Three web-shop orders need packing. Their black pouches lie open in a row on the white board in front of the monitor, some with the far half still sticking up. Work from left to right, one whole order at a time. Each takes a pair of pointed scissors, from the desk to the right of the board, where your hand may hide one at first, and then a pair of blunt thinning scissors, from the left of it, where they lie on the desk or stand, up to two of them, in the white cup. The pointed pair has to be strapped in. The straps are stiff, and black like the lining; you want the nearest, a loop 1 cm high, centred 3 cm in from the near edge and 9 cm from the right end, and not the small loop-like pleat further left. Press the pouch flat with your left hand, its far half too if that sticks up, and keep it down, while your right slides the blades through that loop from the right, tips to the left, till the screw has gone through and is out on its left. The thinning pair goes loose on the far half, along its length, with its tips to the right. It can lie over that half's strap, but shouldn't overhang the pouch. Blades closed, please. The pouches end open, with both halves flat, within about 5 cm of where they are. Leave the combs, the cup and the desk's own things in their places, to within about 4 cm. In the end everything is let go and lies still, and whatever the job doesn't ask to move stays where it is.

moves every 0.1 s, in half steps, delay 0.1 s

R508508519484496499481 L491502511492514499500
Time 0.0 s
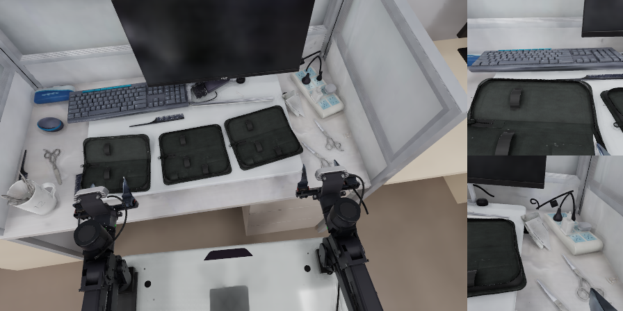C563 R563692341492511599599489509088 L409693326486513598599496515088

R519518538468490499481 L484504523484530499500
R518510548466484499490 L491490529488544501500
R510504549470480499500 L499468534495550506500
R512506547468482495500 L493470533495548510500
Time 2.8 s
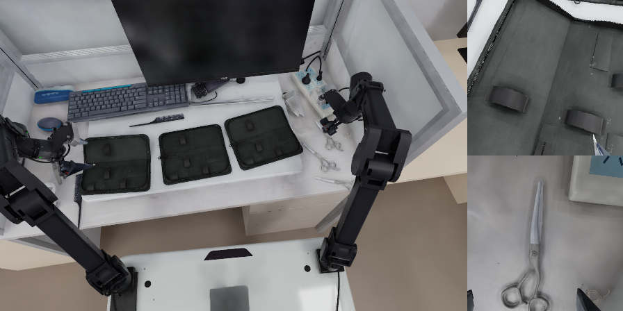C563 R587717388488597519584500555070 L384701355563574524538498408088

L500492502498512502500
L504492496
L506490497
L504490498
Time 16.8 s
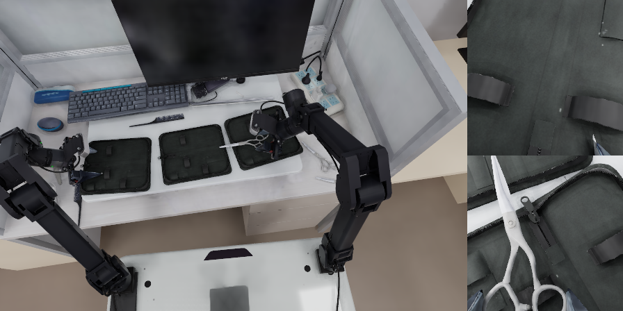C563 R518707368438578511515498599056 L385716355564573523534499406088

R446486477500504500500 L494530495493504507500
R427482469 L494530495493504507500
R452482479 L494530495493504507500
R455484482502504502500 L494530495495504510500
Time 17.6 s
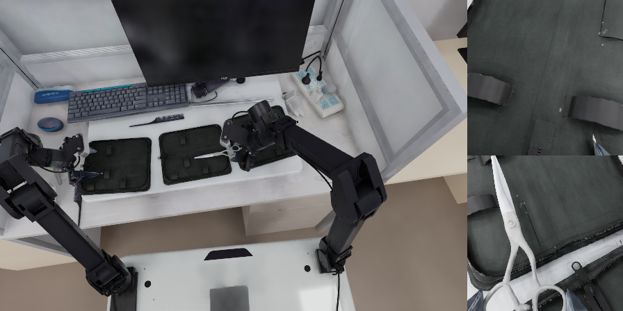C563 R498706357442580512517498599056 L385716355564573523534499406088

R442486481502504502500 L496530496493504507500
R424484471 L494530495495504508500
R449486483 L494530495493504507500
R453488486500504502500 L494530495493504509500
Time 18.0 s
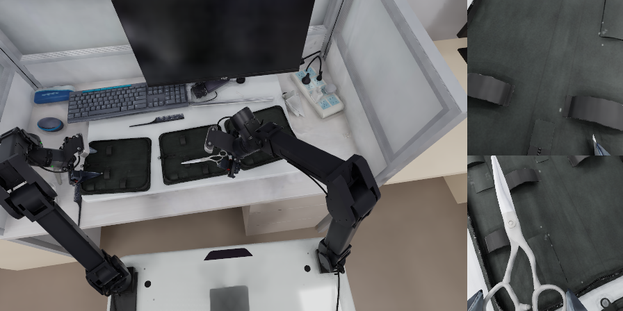C563 R488705352443581512517497598056 L385716355564573523534499406088

R442490481 L494530495493504507500
R425490469500502500500 L494530495493504507500
R450488481 L496530496495504510500
R453490484 L496530496495502510500
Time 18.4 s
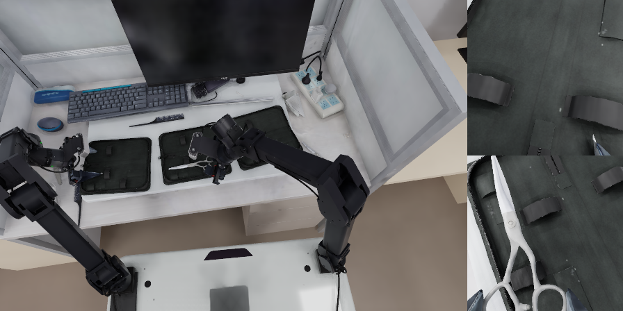C563 R477706348444582512518497598056 L385716355565573522534499406088

R444492481502504500500 L494530495493502507500
R427492469 L494530495493504507500
R450488479 L496530496493504507500
R453490484500504502500 L496530496493504507500
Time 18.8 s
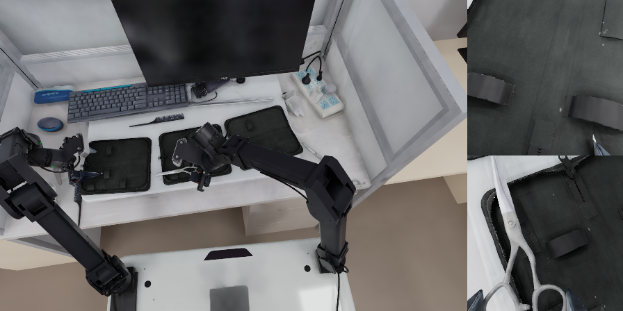C563 R467707343446583513519497598056 L385716355564573523534499406088

R445490483 L496530496495504508500
R440492474500502502500 L496530496495504508500
R452492476498502500500 L496530496493504507500
R467502489 L494530495493504507500
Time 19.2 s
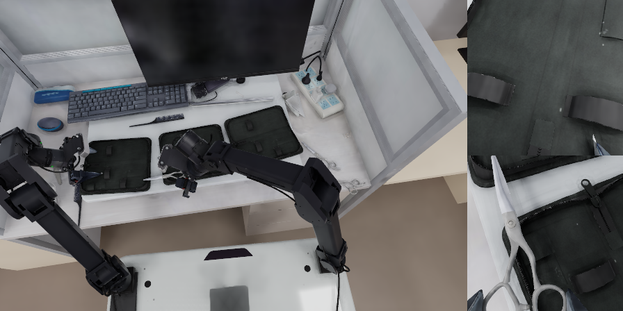C563 R458707339447584514520496598056 L385716355564573523534499406088

R478510496 L494530495493504507500
R482510498 L496530496495504508500
R480502500 L496530496495504508500
R482496500501500506500 L496530496493504507500
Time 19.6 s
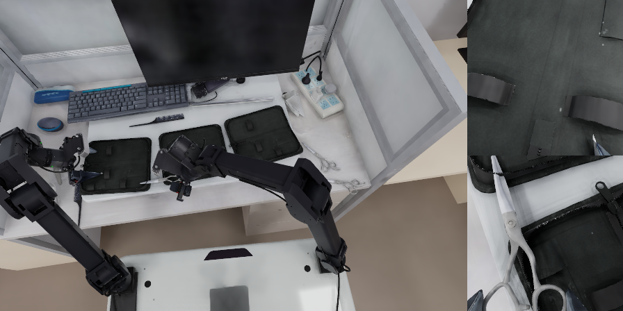C563 R455711338449585514521497598056 L385716355564573523534499406088

R488496501 L494530495493504509500
R490500501 L496530496493504507500
R492504501 L496530496493504507500
R492506499 L496530496495504508500
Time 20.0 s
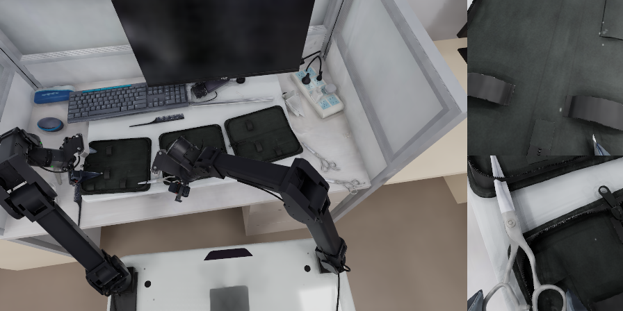C563 R453712338448584514521497598056 L385716355564573523534499406088

R494504499 L496530496495504508500
R496500498 L494530495493504507500
R496498498 L494530495493504509500
R496496498 L496530496493504507500
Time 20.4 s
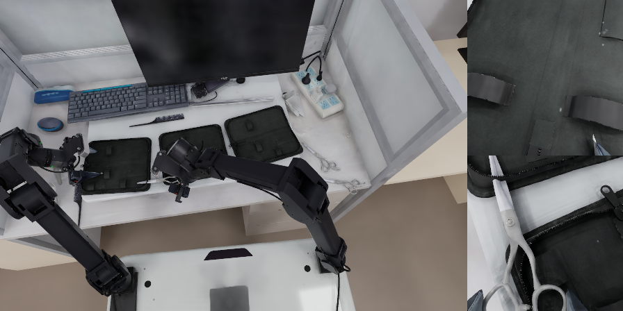C563 R453713338447584515521496598056 L385716355564573523534499406088

R496496498 L496530496493504507500
R496496498 L496530496495504508500
R496496498 L496530496495504508500
R496496498 L496530496493504509500
R498496498 L494530495493504509500
R498496500 L494530495493504509500
L496530496493504507500
L496530496493504507500
R489498505500500498508 L496530496493504509500
R479500510500498498500 L496530496493504509500
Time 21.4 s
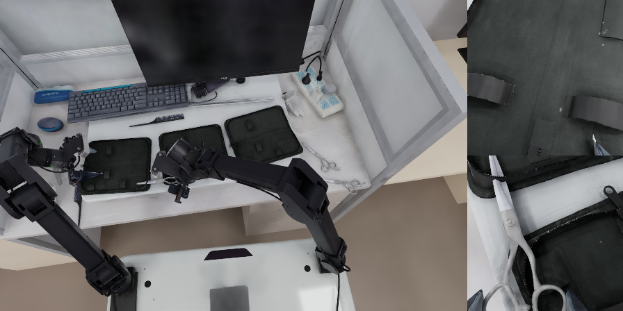C563 R452713338447584514521497598056 L385716355564573523534499406088

R471504507500498496500 L496530496493504509500
R470508501499498492500 L496530496493504509500
R464506497499498492500 L494530495493504507500
R464506497499500494500 L494530495493504507500
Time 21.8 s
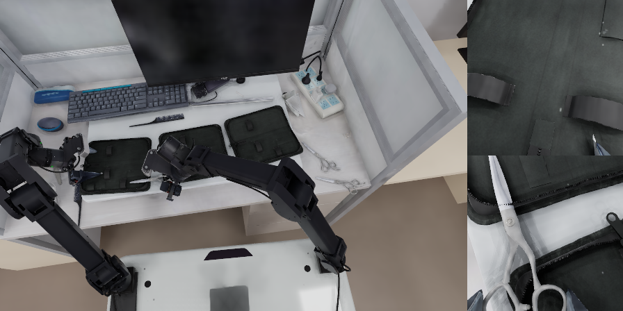C563 R446714339448585513520497598056 L385716355564573523534499406088

R466506497 L496530496495504510500
R464504497 L496530496495504510500
R462504497 L496530496493504507500
R462504497 L496530496493504507500
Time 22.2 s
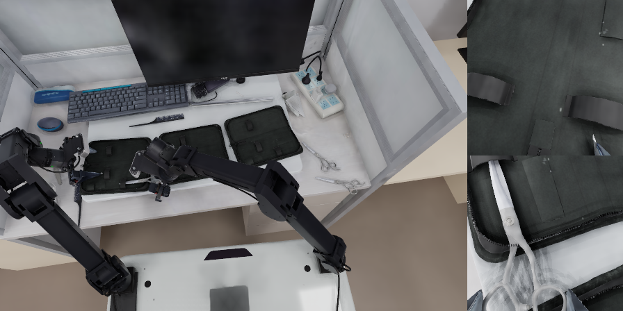C563 R437714338449585512519498598057 L385716355564573523534499406088

R464504499 L496530496493504507500
R466506499 L496530496493504507500
R470506499 L496530496493504507500
R474506500 L496530496493504507500
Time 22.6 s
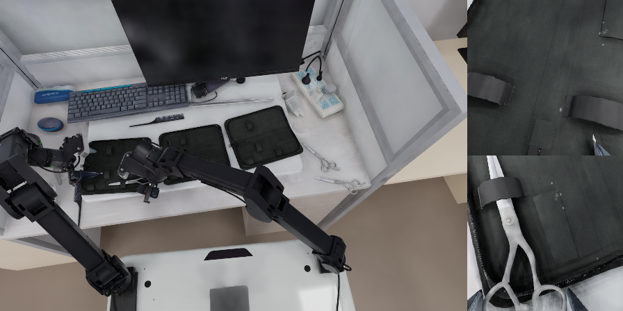C563 R429715338449585512519498598057 L385716355564573523534499406088

R478504498 L496530496493504507500
R480504498500502500500 L496530496493504507500
R478502498500502504500 L496530496495504508500
R478500500499500506500 L496530496493504507500
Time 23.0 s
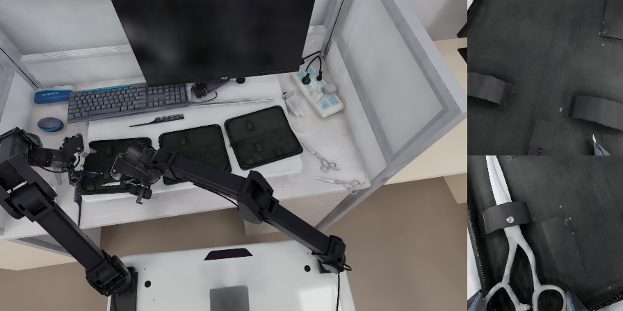C563 R424716337449585512520498598057 L385716355564573523534499406088

R480498500499500506500 L496530496493504509500
R488498499 L496530496493504509500
R490498497502500504500 L496530496495504508500
R486496497501500506500 L496530496493504507500
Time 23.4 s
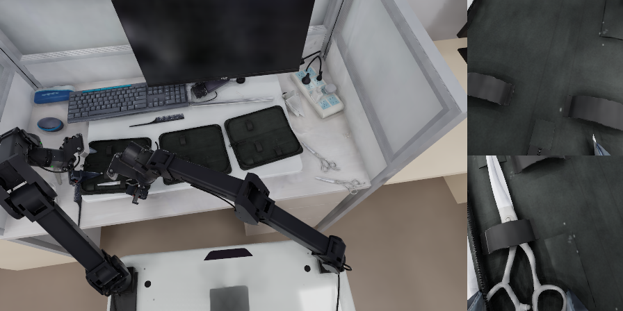C563 R421716337446584512520499598057 L385716355564573523534499406088

R482496498501500508500 L496530496493504507500
R482496498501500508500 L496530496493504507500
R484496501501502506500 L496530496493504507500
R490496501 L496530496495504510500
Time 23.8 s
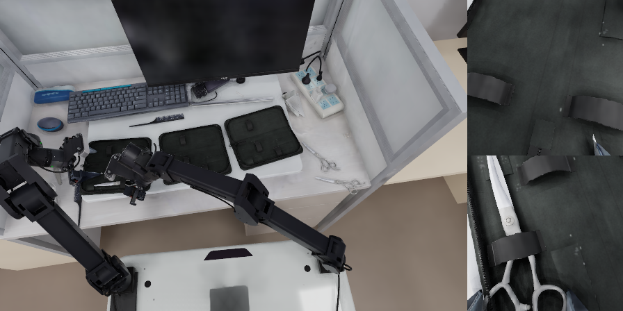C563 R418716337443582512519499598057 L385716355564573523534499406088

R496496502 L496530496495504508500
R498496502 L496530496493504507500
R498496504 L496530496493504507500
R498496504 L496530496493504507500
R498496502 L496530496493504507500
R498498502 L496530496493504507500
L496530496493504507500
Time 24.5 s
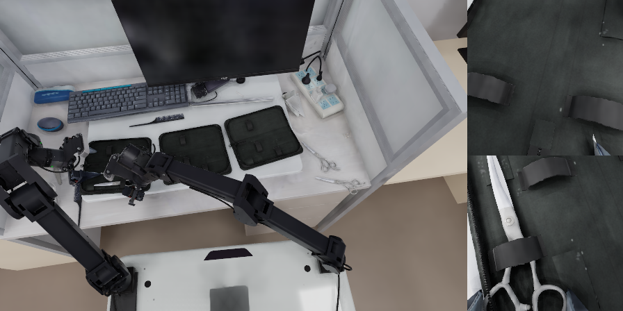C563 R418716336443581512520499598057 L385716355564573523534499406088

L496530496493504507500
L496530496493504507500
L496530496493504507500
L496530496495504508500
R500498502502500502514 L496530496495504508500
R500498502502500502514 L496530496493504509500
R504498500500500498509 L494530495493504509500
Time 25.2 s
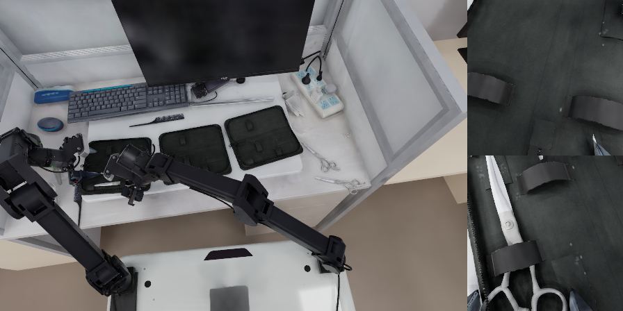C563 R417716337442580514520498598065 L385716355564573523534499406088

R506500499 L496530496493504507500
R504504496 L496530496493504507500
R506512497 L496530496493504509500
R504510498 L496530496493504509500
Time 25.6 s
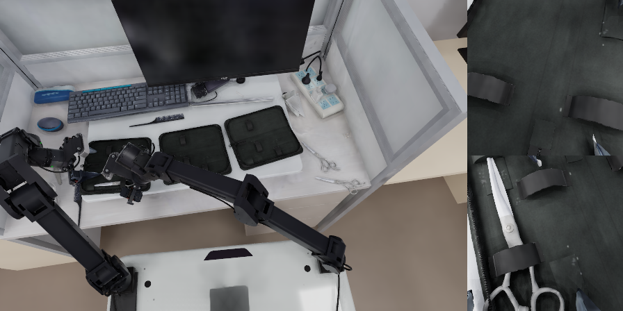C563 R417715337442580514521498598070 L385716355564573523534499406088

R520474496498504496500 L494500495490498523500
R537442495499512494500 L492468495487490537500
R556440499498516496500 L490454495484486539500
R568456504498516498500 L488448497487484531500
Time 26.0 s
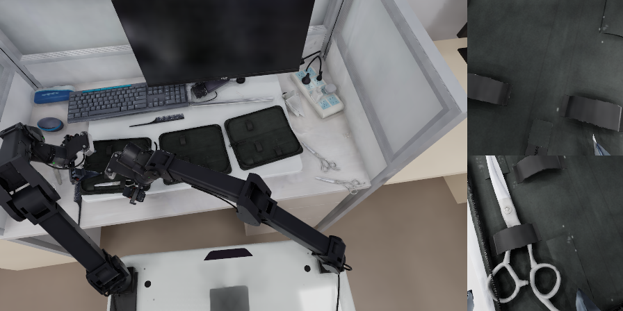C563 R423711336446583515524498597070 L385712355553583519535499406088

R567476510498516498500 L486456495487484527500
R567486514500516498500 L481460488488484525500
R569488516500516498500 L475460486490484525500
R571488517500516500500 L473462483490486525500
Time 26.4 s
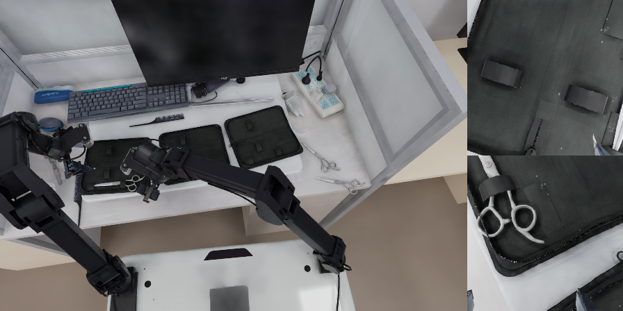C563 R437708337451585519533498594070 L382703353536592518544500410088

R543490510500510502500 L481476488492490517500
R543490512500510502500 L477480486492490517500
R557494511498512500500 L468478479490488521500
R571492515498514498500 L460468476489486527500
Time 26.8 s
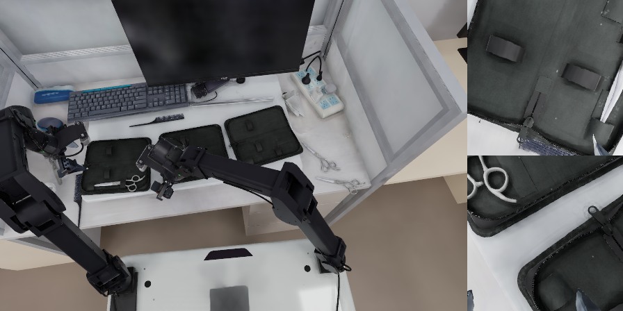C563 R448707338454586521539498592070 L379698351525596514549500413088

R545492514500512500500 L471478483492490519500
R545494512500512498500 L470480481490488517500
R560496507498512498500 L464478477490486521500
R575496511498514498500 L458472474488486525500
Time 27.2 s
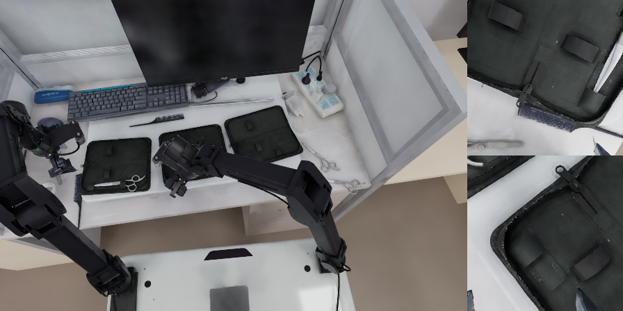C563 R460707339458588524546498589070 L374694347512599509553501415088

R549494513500510500500 L470480481492490517500
R545496512500510498500 L468482481492488517500
R558498507498512498500 L460482476488486521500
R575498511496514498500 L452478472486486525500
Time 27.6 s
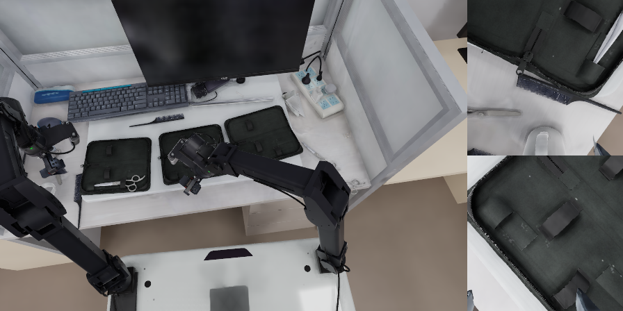C563 R471706341461589526552498585070 L369690344501600504558502419088

R549498511498510498500 L466486479490490517500
R547498508498510498500 L466492479490488517485
R562502506496512496500 L460492476488486521485
R577500511496514496500 L451488469486484525492
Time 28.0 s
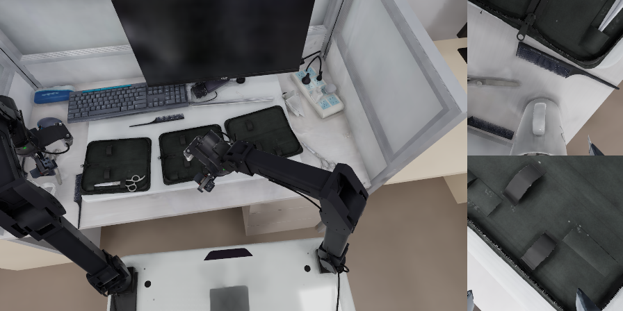C563 R483706343465590527558498581070 L363687340491600497562504422078

R552500507498510498500 L464492479488488517500
R550500505496508498500 L462496478488488517500
R562500506496510498500 L456498474486488519500
R571500511496512496500 L451496469484486523500
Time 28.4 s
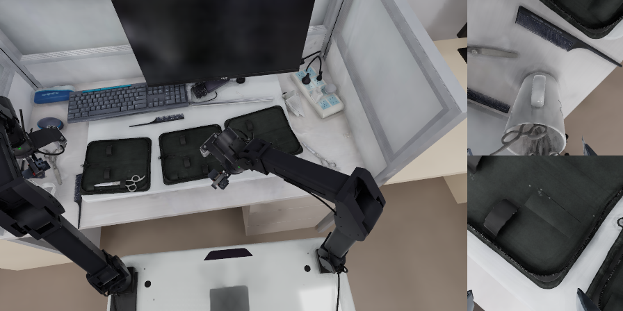C563 R494706344469591528564498576070 L357685336481598489567504426073

R548502504496508498500 L462496476488488517500
R538504501496506498500 L468496481491490515500
R538502501496504498500 L470498481491490515500
R538500501496504498500 L469498483491490515500
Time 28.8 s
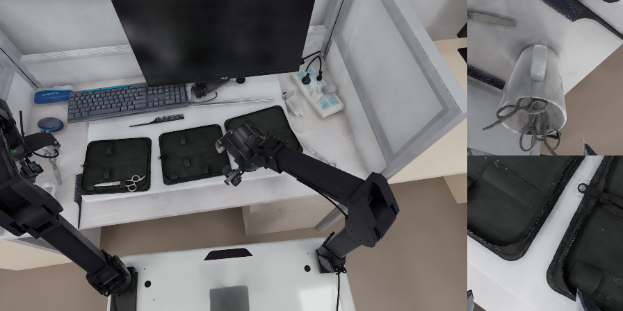C563 R504706346472592529569498572070 L352685332474595481571505429073

R530502501496504498500 L473498485493492513500
R524502498 L477498488495494512500
R518502498 L479498490495494510500
R516502499498502500500 L481500490495494510500
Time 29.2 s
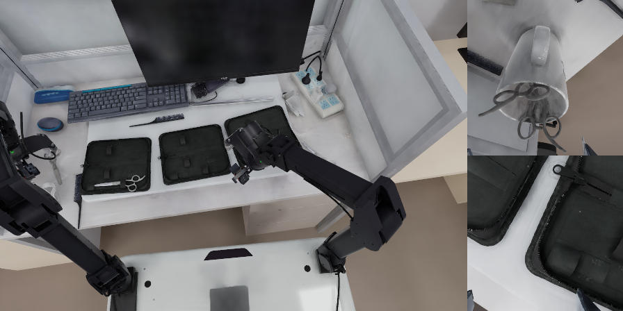C563 R510706346474592529572498570070 L349685330470592476572506431073

R516502499 L481500490495494510500
R516502499 L481498490495496510500
R516502499498502500500 L481500490495496510500
R510502499 L484500495497496508500
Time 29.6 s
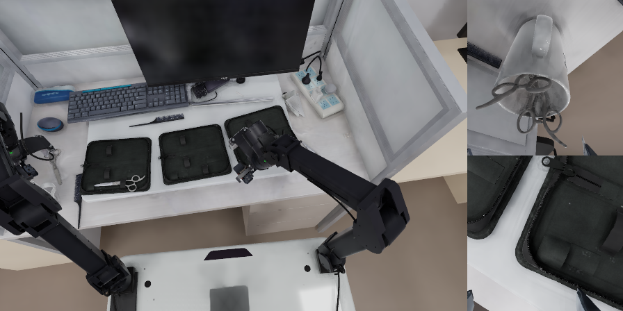C563 R513706347475592529573498569070 L347685328468591474573506432073

R504500496 L486500497497496506500
R500502496 L488500497497496506500
L490498497497498506500
L490498497499498506500
